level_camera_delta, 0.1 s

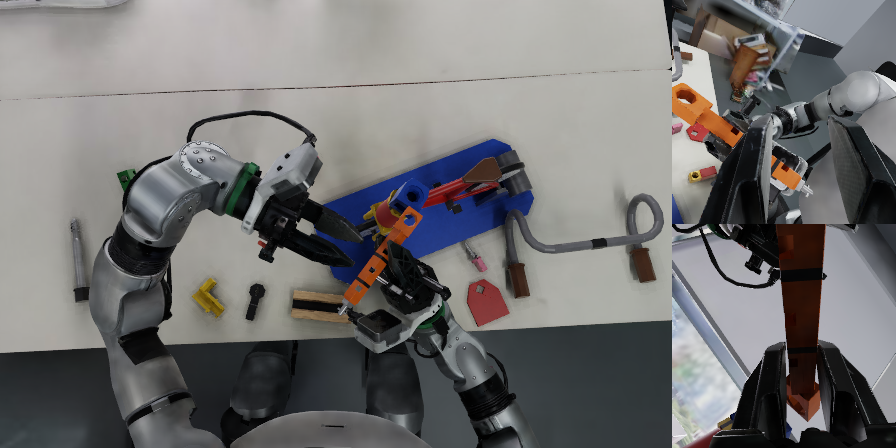R 51 640 71, -41 -70 58, 56 -70 -44, 13. L 6 576 61, 89 11 -45, -31 -58 -75, 27. Camera 862, -1 99 15, 100 1 0

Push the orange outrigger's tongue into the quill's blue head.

R494501498495495513487 L500500500500500500499
